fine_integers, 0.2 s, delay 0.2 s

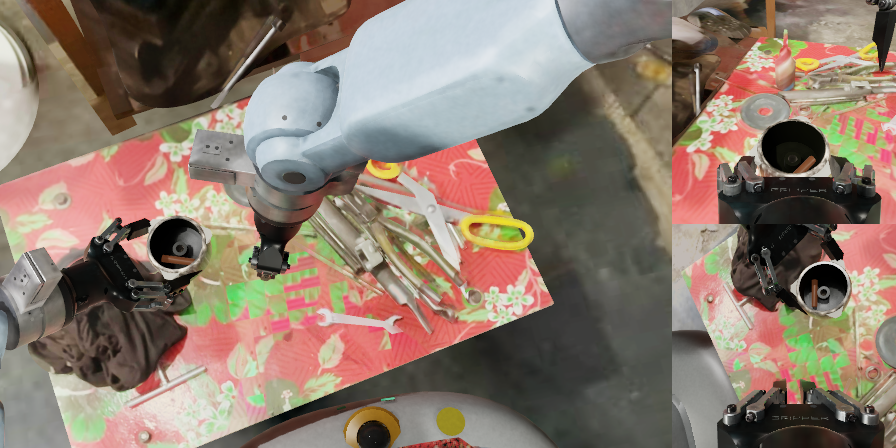R 330 82 145, -17 20 -96, 92 -30 -23, 15. L 396 183 66, 32 -70 -64, -91 -41 0, 76. Camera 124 42 1073, 25 -5 -97, -20 -98 0
33002,8174,14465,-23415,-16650,309,1474,39583,18333,6629,20916,-13508,9846,7554

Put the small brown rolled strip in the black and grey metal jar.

33069,6965,14798,-23413,-16677,302,1424,44035,22188,6638,21002,-13488,9841,3491
